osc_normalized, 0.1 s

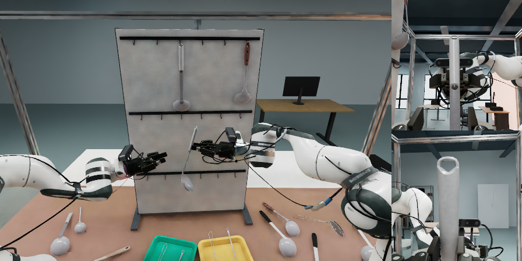R 472 18 620, -3 99 13, 100 3 -3, 24. L 476 155 560, 2 -94 33, -100 -2 0, 51. Camera -394 -2 1057, 92 1 -38, 2 -100 0

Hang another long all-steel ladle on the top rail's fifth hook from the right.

[0.001, 0.016, 0.006, 0.000, 0.000, 0.000, 0.99, 0.000, 0.000, 0.000, 0.000, 0.000, 0.000, -0.16]
